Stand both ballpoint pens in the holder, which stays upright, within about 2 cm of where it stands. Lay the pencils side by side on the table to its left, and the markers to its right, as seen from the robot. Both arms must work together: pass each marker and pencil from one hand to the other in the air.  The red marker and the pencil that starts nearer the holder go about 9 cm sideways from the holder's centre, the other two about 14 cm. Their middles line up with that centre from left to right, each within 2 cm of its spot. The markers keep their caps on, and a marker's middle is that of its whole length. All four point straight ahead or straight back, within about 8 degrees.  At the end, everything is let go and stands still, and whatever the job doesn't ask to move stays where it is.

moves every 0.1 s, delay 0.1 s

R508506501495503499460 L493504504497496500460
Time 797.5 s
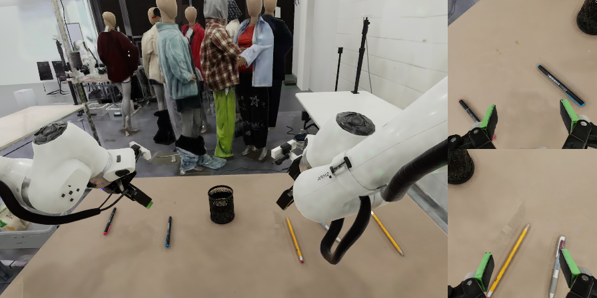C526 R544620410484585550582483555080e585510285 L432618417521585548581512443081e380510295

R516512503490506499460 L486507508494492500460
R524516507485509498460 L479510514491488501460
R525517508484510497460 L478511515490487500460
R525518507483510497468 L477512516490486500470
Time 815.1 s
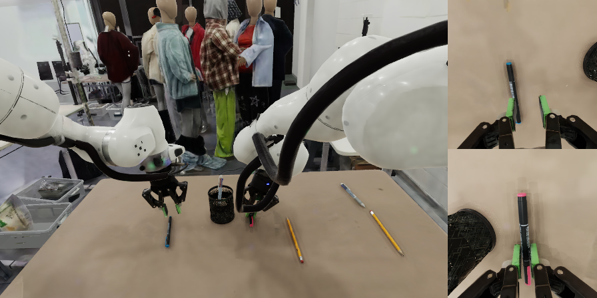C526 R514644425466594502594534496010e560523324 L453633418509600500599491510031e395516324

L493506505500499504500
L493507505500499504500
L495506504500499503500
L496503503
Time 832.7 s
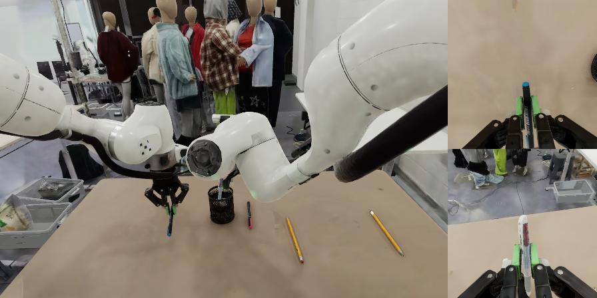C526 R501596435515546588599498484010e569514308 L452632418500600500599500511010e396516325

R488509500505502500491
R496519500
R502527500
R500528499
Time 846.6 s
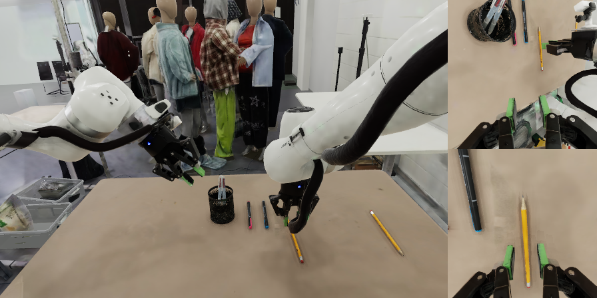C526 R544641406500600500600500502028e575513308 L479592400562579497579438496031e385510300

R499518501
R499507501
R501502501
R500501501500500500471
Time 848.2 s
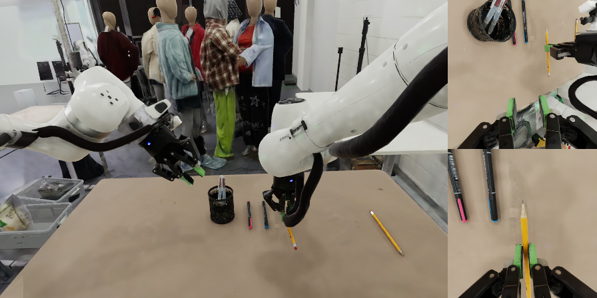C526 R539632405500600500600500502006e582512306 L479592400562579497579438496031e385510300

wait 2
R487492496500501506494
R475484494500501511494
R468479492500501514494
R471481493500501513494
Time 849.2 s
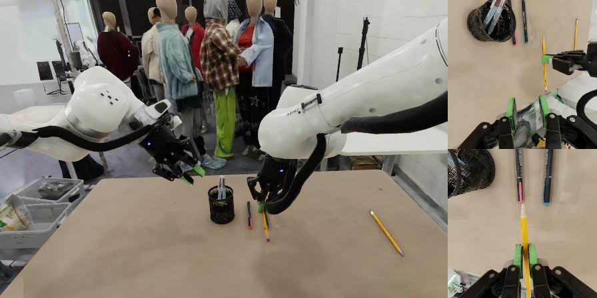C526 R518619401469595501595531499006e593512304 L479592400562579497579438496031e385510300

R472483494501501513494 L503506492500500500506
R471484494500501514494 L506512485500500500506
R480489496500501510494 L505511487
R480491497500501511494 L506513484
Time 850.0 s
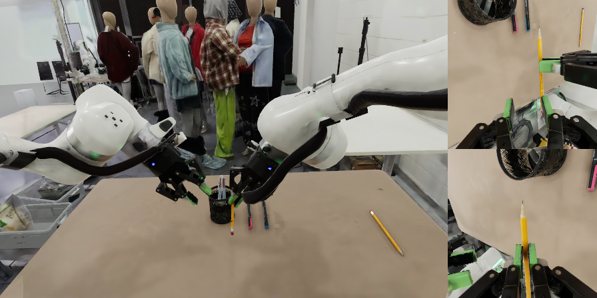C526 R500610397441581503581559497006e601513306 L483600390562579497579438496037e384510296

R480497501500500503494 L504509489
R487500501 L504507491
R492500502 L502502496
R492500502
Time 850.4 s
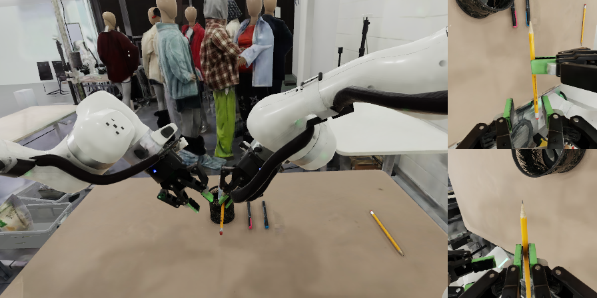C526 R494609397439579502579562497006e597513307 L484602387562579497579438496037e384510295

R491501502
R492501502
R493500502
R493500502
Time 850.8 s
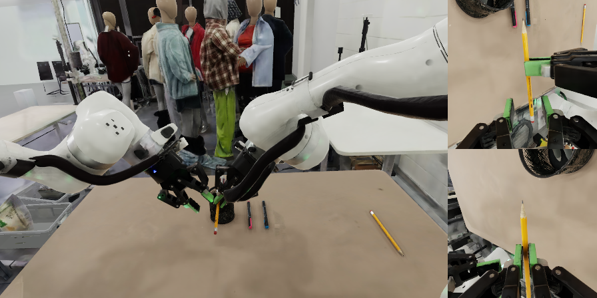C526 R491609397439579502579561497006e594513307 L484602387562579497579438496037e384510295

R495500502
R498501502
hold
hold
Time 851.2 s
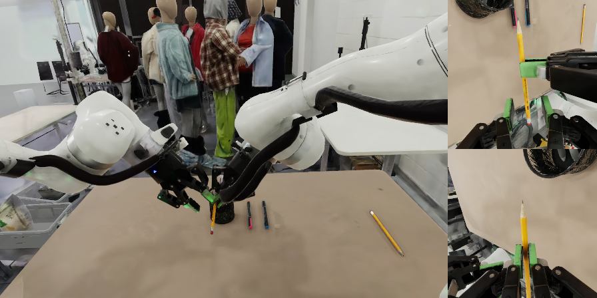C526 R489609397439579503579561497006e593513307 L484602387562579497579438496037e384510295

hold
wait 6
L506509500
L513519499
L516522499
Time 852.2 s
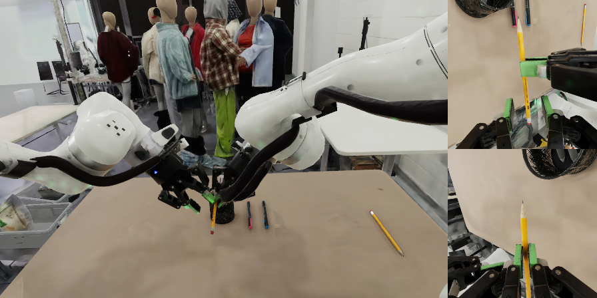C526 R490609397439579503579561497006e592513308 L485604386561579497579438496037e384510296

L514517500
L507505501500500500464
L503501501500500500464
L501500501500500500467
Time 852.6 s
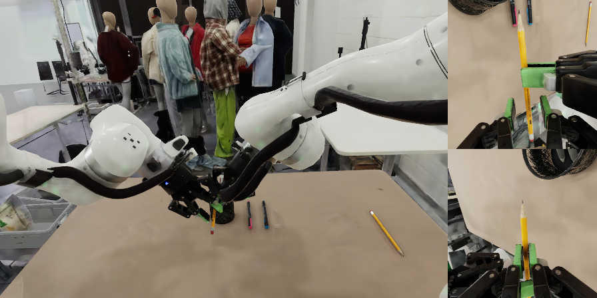C526 R490609397439579503579561497006e592513308 L489610386561579497579439496025e388510301

L501500501500500500476
L501501501500500500485
L501501501500500500494
R500499499500500500525 L501501501500500500494
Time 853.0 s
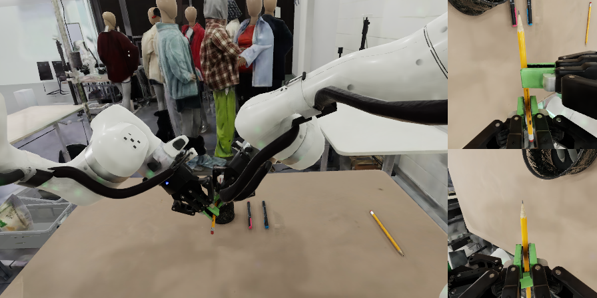C526 R490609397439579503579561497006e592513308 L490610386561579497579439496007e388510301

R500499499500500500525 L501500500500500500494
R500499499500500500524
R501499500500501500515
R511491500500501500507
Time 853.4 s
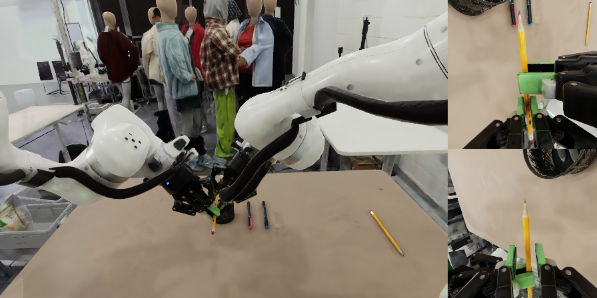C526 R489609397439579503579561497027e593513307 L490610386561579497579439496007e388510301

R520484500
R532487501500500498500 L491504502500500501494
R535498500500499496500 L481508505500500503494
R534508501500500493500 L471513507500500505494
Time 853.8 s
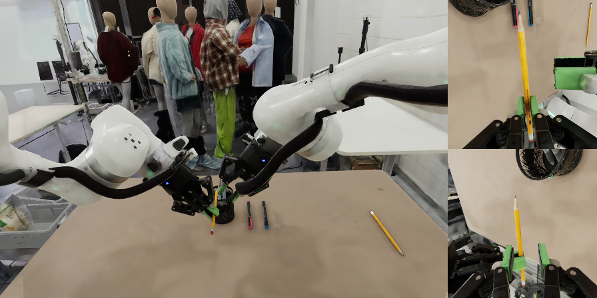C526 R501605398441581503581559497031e602513304 L487612388560580497580440497007e388510301

R532509501500500494500 L469512506500500505494
R534509502499500494500 L470512506500500505494
R534510502499500495500 L470512507501501505494
R533510503500500494500 L477513514501501505494
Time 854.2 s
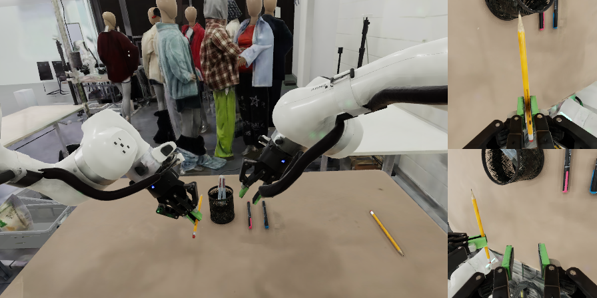C526 R513608399447585502585553496031e605513301 L476617391555584498584445497007e387510302

R533510502500500494500 L484514520500500505494
R534509502500500495500 L492516526500500506494
R534509502500500495500 L494516529500500506494
R533510502500500495500 L494515529500500505494
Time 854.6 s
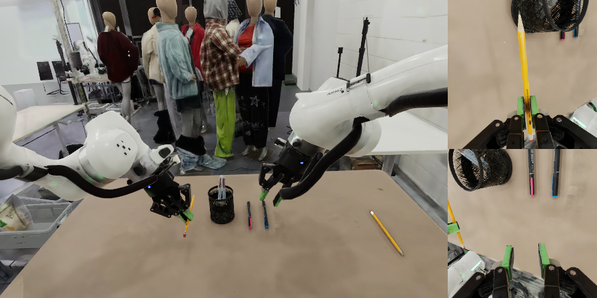C526 R527612400454589502589546496031e607514299 L470623399548587498587451496007e389511308

R533510502500500494500 L493515529500501505494
R534510503500499494500 L494515530500501505494
R534510503500499494500 L495515529500500506494
R533510503499500495500 L494515529500500506494
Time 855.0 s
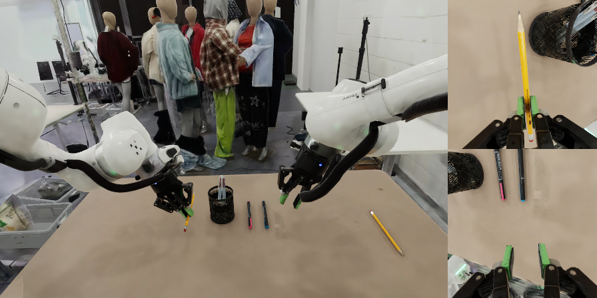C526 R541616401461592502592539496031e609514296 L468629411542591498590458496007e394514319

R534511503500500494500 L493515529500500506494
R534511503500500494500 L495516526500500505494
R534511503500500494500 L497518522500500504494
R534511503499500495500 L503520512
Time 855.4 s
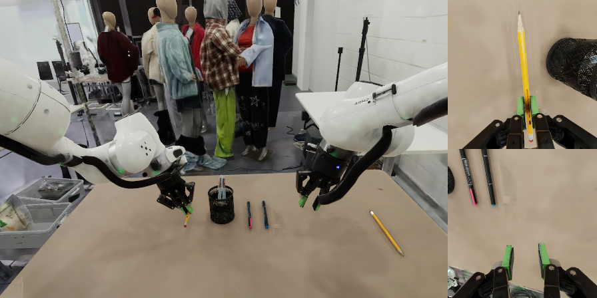C526 R556621402469595502595531496031e608513295 L466637423535594498594465496007e398519330

R534510504500500494500 L506522506
R534509504500500494500 L506517501
R533510504500500494500 L506511500
R534511503499499495500 L502503501
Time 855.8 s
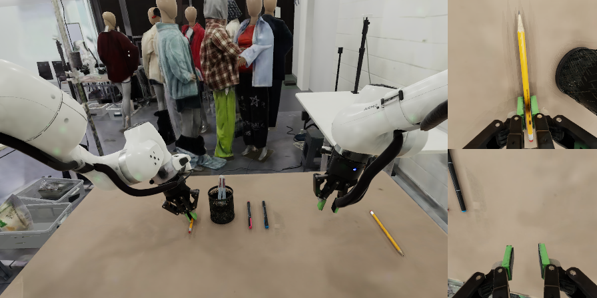C526 R570625403477597502597523495031e607513295 L468644424534594498594466496007e401521334

R534511504499499494500
R534510504500500494500 L500500501500500500514
R534510504500500494500 L500501500500500500513
R534510504500500495500 L500501500500500500512
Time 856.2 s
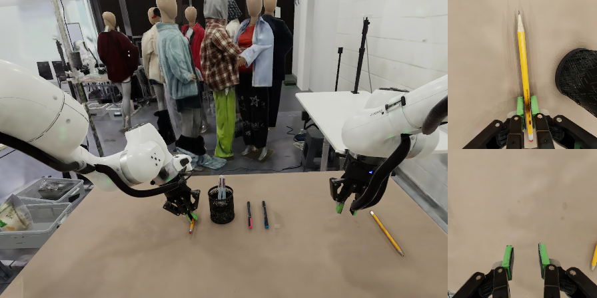C526 R584629404485599501599515496031e604512297 L468644424535594498594465496016e401522335

R534510504500500494500
R534510505500500494500 L496488500
R534511504500500494500 L492476500
R531509504500500495500 L489465499
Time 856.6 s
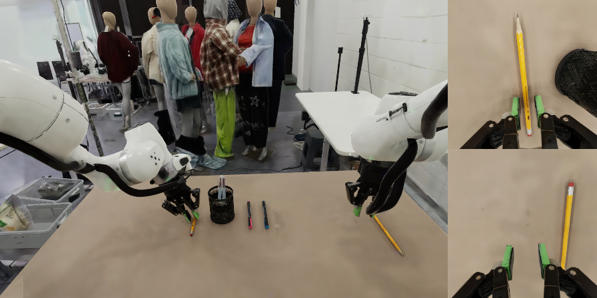C526 R599633405493600500600507495031e601512299 L467641425535594499594465496019e400521333

R523507504500500496500 L489467498
R517505503 L491476498
R513504503500500498500 L494483499
R511504502 L495485499
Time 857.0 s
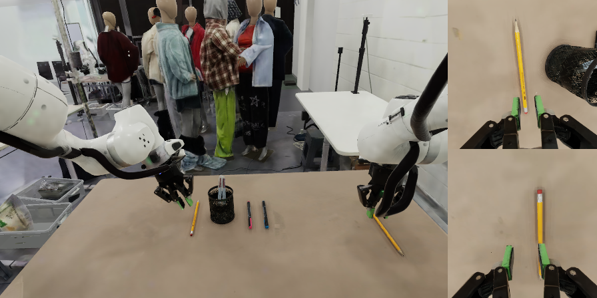C526 R607636406497600500600503495031e597512302 L464629425535594499594465496019e396517328

R508503502501499498500 L496487499
R508503502 L496489499
R506502501 L496491499
R506502501500500499500 L497492499
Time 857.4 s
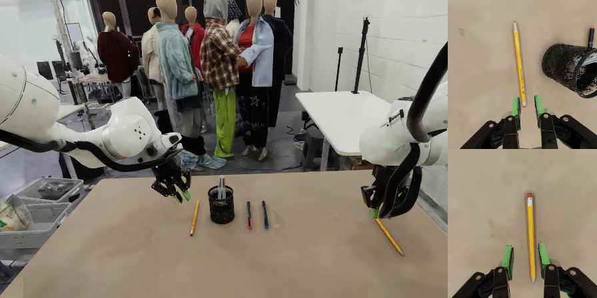C526 R609636407499600500600501496031e596512303 L463625425535594499594465496019e395516326

R505502502 L497492499
R505502502 L497492499
R506502501500500499500 L496493499
R504501501 L497495499
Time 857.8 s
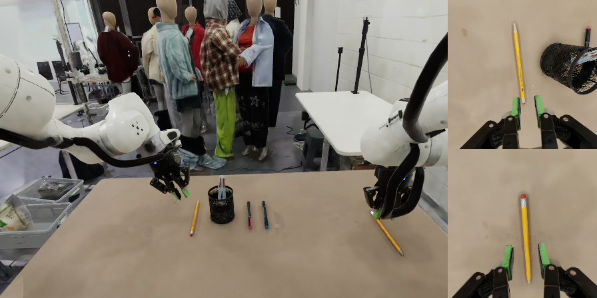C526 R611637407500600500600500496031e595512304 L462622425535594499594465496019e394516325

R502501501 L498498499
hold
hold
hold
hold
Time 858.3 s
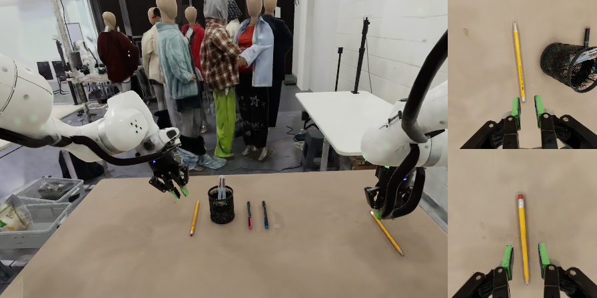C526 R612637407500600500600500496031e594512305 L462621425535594499594465496019e394515324

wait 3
R498510500
R496521500
R497524500
R498519502
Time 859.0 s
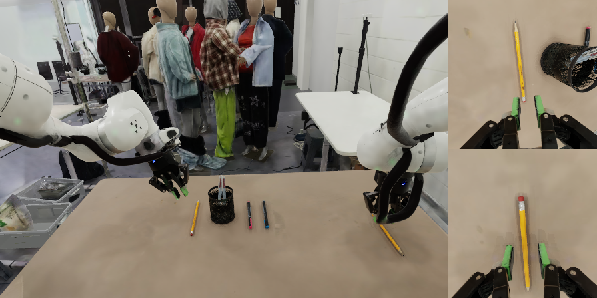C526 R611644407501600500600499496031e589513309 L461621425535594498594465496019e394515324

R499507501
hold
R500499500500499500469
R499499500500499500469
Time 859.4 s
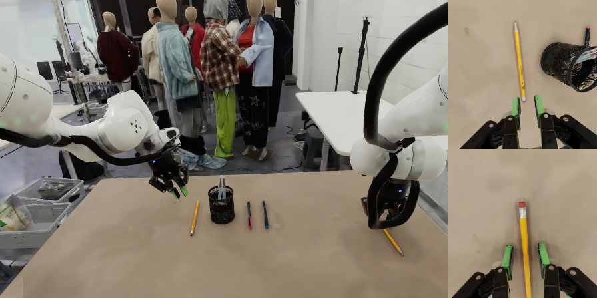C526 R611646407501600500600499497028e584514312 L461621425535594498594465496019e394515324

R499500500500500500472
R500500499500500500481
R498486499500500500490
R496473499500500500494
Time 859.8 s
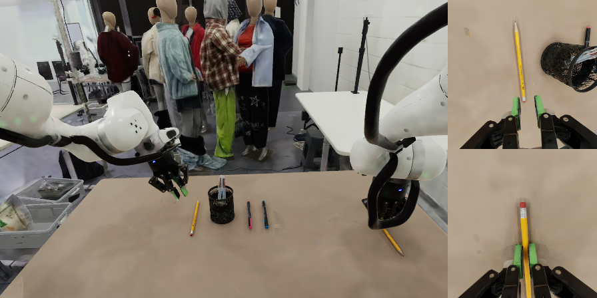C526 R611645407501600500600499497006e588513309 L461621425535594498594465496019e394515324

R487463497500500501494
R483465495499500501494
R487481497
R495495500
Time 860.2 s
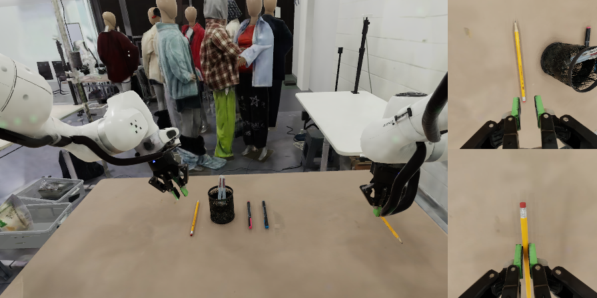C526 R605631406499600500600501497006e600512300 L461621425535594498594465496019e394515324

R502503500
hold
hold
hold
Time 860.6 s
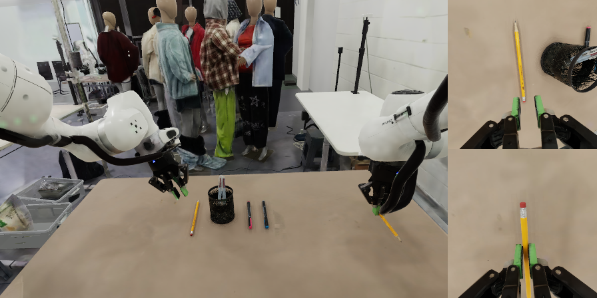C526 R606632406500600500600500497006e601512299 L461621425535594499594465496019e394515324

R487492499500500502494
R474484498500500504494
R476485497500500503494
R481486497500500502494
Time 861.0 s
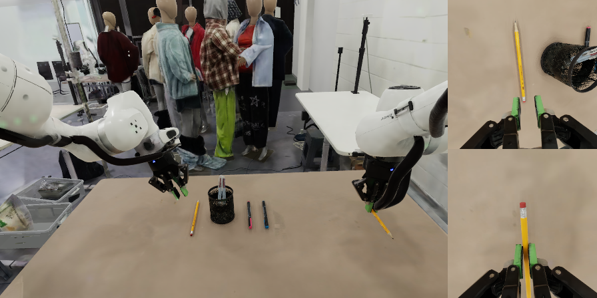C526 R598627406496600500600504497006e603512296 L461621425535594499594465496019e394515324

R477485496500501503494
R467479495500501505494
R480486496
R483488497499500502494
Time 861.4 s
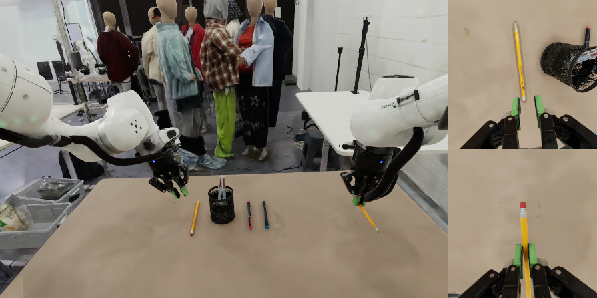C526 R589621405491600501600509497006e606513293 L461621425535594499594465496019e394515324

R476485497499500503494
R467479497500500505494
R480486497500500503494
R482488496500500503494
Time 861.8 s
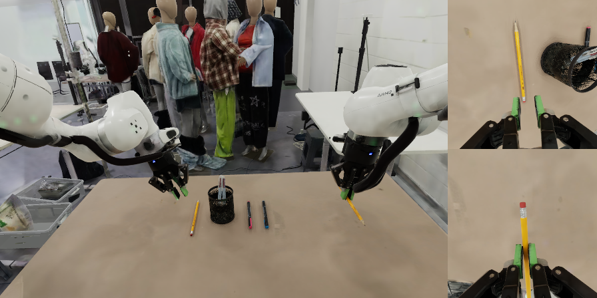C526 R578614404486599501599514497006e608513290 L461621425535594499594465496019e394515324

R475485496499501503494
R466479496499501505494
R479487498
R481488498500500503494
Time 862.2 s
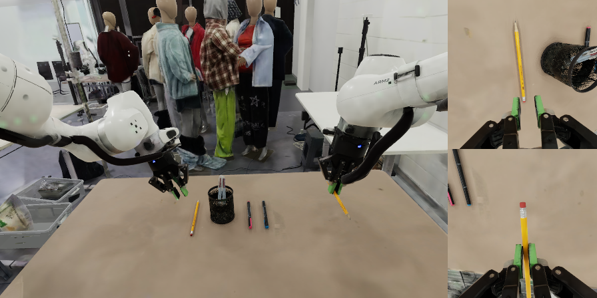C526 R568608403481598501598519496006e609513289 L461621425535594499594465496019e394515324

R476485496500500503494
R467478495500500504494
R480487497
R480490498499500503494
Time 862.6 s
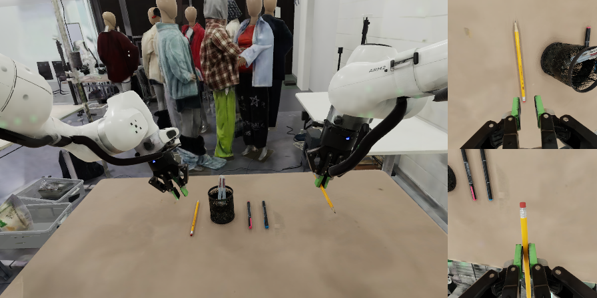C526 R559602402477597502597523497006e609513288 L461621425535594499594465496019e394515324

R474489497500500505494
R477489498500500504494
R478496497500501504494
R474502497499501505494
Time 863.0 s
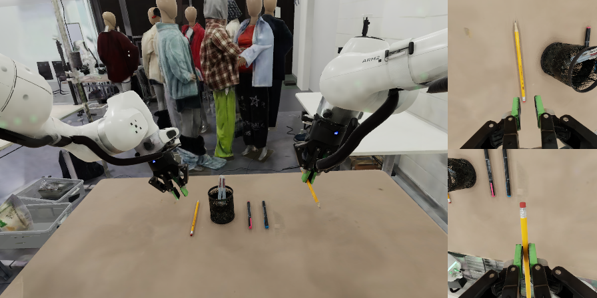C526 R550598401471596501596529496006e609513289 L461621425535594499594465496019e394515324

R463505496500500507494
R464508497500500507494
R467510498500500507494 L507492489500500498518
R468509498500500507494 L514484478500500496518
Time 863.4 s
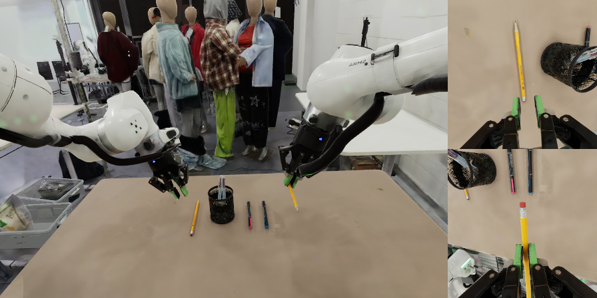C526 R535600400461592501592539496006e607513291 L462621424535594498594465496022e394515322

R479506499501500504494 L512485479500500496515
R483506499501500503494 L510487481500500496506
R483505498500500504494 L512488480499500495500
R476506497500500505494 L518481472500501494500
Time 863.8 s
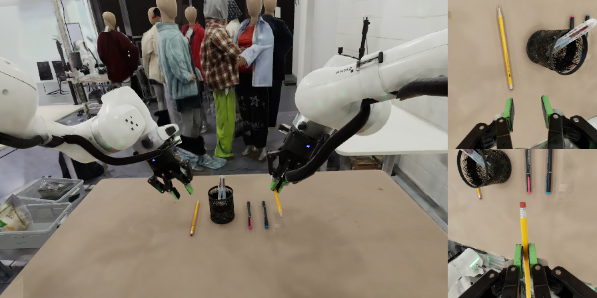C526 R527602399455589502589545497006e606512293 L467614415541591498591459496037e391513316

R485505500 L510486481500500496500
R485505500500500503494 L509488484500500496500
R480504498500500505494 L513488481499500495500
R476507498500500505494 L517482474500500494500
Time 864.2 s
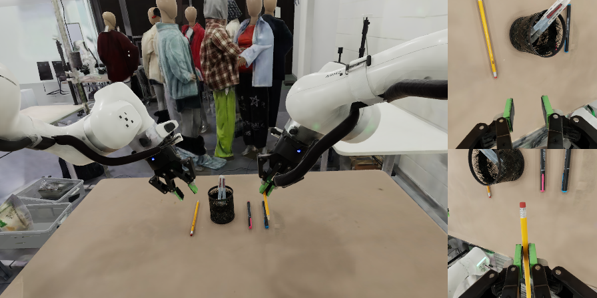C526 R519603398450587502587550497006e603512295 L473608407546589498588454496037e389511308

R472509498500500505494 L515483473500500494500
R468508498500500507494 L514488475500500494500
R464508498500500508494 L518494473499500492500
R467510498500501507494 L518496472500500492500
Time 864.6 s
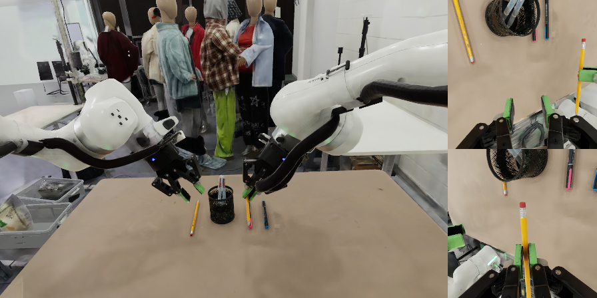C526 R507607397443582502582557497006e599512299 L479602395554584497584446496037e386510301

R480506500500500504494 L510499483500500494500
R483503501 L507499489500500496500
R483501501500500501494 L507499491500500496500
R479502500 L508500488500500496500
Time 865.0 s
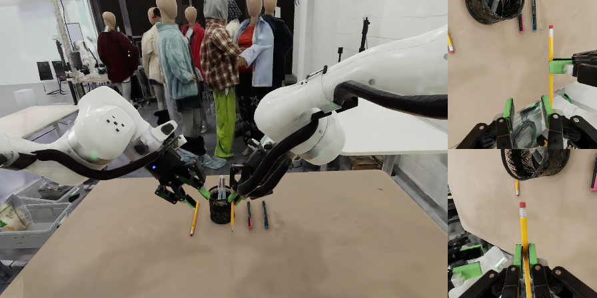C526 R498608397439579502579561497006e594511301 L482602389559580497580441497037e384510297

R484504501 L506500490500500497500
R489501501 L503499496
R491500501 L502499500
R492500500 L502499500
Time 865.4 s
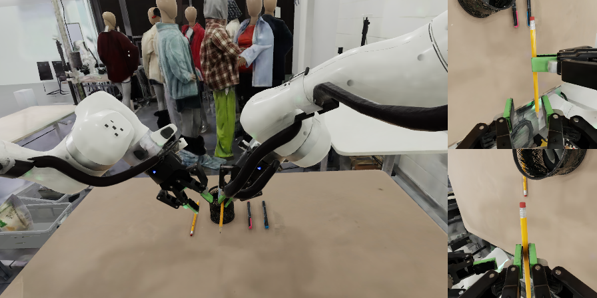C526 R494609397439579503579561497006e589511303 L484603386561579497579439497037e383510295

R491501500
R491501500
R492501501
R494501501
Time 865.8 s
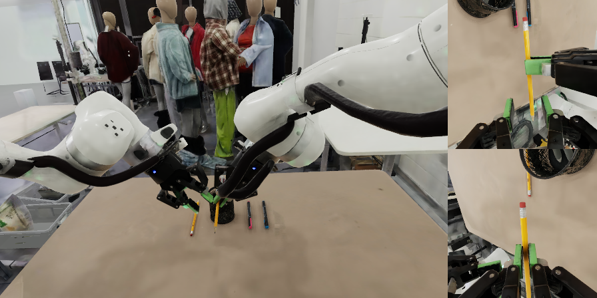C526 R490609397439579503579561497006e587511303 L484602386561579497579439497037e383510295

R497501500
hold
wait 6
L507509500
L513518500
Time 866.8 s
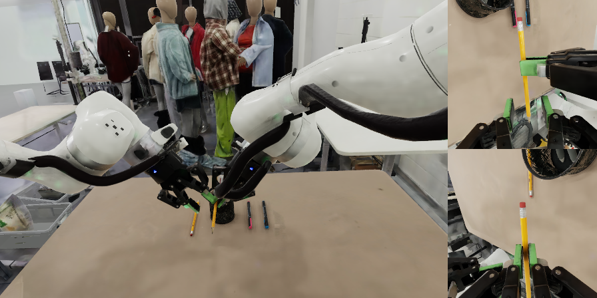C526 R490609397439579503579561497006e586511303 L485603386562579497579438497037e384510297

L516521501
L514516502
L507505501501500500464
L502502500500500500464
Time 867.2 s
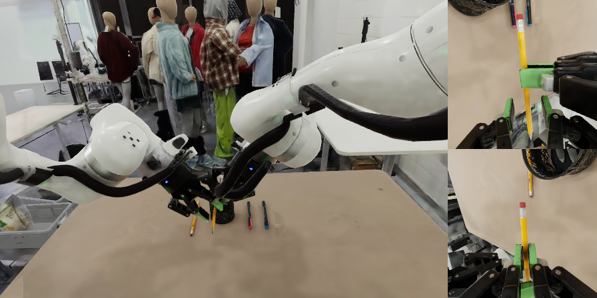C526 R490609397439579503579561497006e586511303 L490610386561579497579439497036e387510301

L499500500500500500467
L499500500500500500476
L499500500500500500485
L500500500500500500494
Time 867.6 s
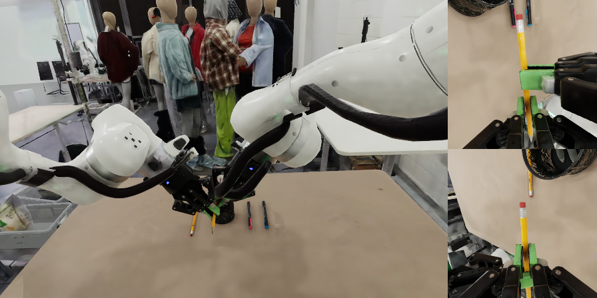C526 R490609397439579503579561497006e586511303 L490610387561579497579439496007e388510301

R500500500500500501525 L500500500500500500494
R500499500500500501525 L500500500500500500494
R500499500500500500524
R500500500500500500515
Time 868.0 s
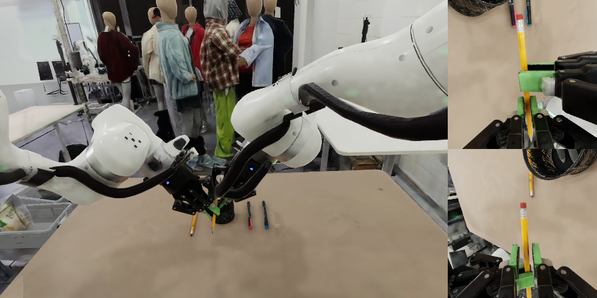C526 R489609398439579503579561497020e586511303 L490610386561579497579439496007e388510301

R509490499500500500507
R519481499
R528476498 L492492509500500503494
R529481497 L483484519500500506494
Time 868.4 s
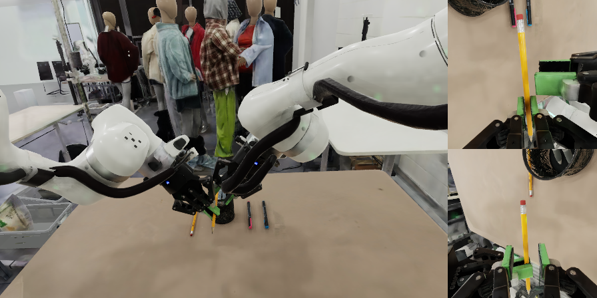C526 R496602398438579503578562497031e592511301 L489609387561579497579439496007e388510301

R518491498 L484484518500500505494
R516486498500500499540 L485491516500500506494
R520478498500500499540 L485498516501500507494
R520479498500500500540 L486496516500499507494
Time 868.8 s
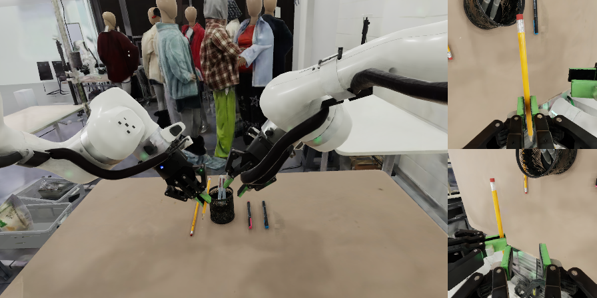C526 R503597397439579503579561497042e601512298 L482605395553585498584447496007e387510302

R517477498500500500539 L486506516499500507494
R513477499500500499530 L485519516500500510494
R509481499500500499522 L482526522501500511494
R506492499500500500515 L483523523501500511494
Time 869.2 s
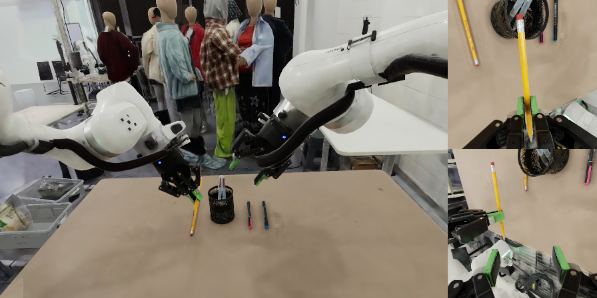C526 R509587397439579502579561497074e607513294 L476610402543590498590457496007e390511308

R501504499500500500506 L484522521500500511494
R499502501 L483523521500500512494
L483523522501500512494
L483523521501499511494
